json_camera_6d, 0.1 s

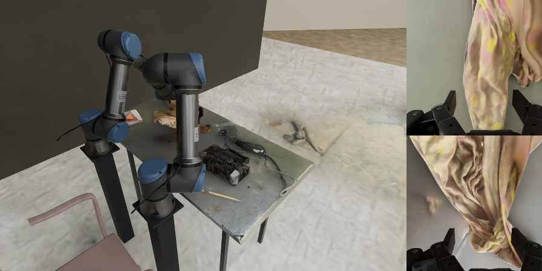R -64 -66 1576, 0 81 58, 79 -36 50, 74. L -202 -244 1816, 0 81 58, -86 30 -41, 73. Camera 904, 0 -81 -58
{"right": {"position": [-0.064, -0.066, 1.576], "rotation": [-0.619, -0.458, 0.638, 0.785, -0.361, 0.503], "gripper": 0.074}, "left": {"position": [-0.202, -0.244, 1.816], "rotation": [0.512, 0.500, -0.698, -0.859, 0.301, -0.415], "gripper": 0.073}}

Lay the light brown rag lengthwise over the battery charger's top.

{"right": {"position": [-0.064, -0.061, 1.577], "rotation": [-0.619, -0.456, 0.639, 0.785, -0.359, 0.504], "gripper": 0.074}, "left": {"position": [-0.203, -0.243, 1.817], "rotation": [0.514, 0.500, -0.697, -0.858, 0.303, -0.416], "gripper": 0.074}}
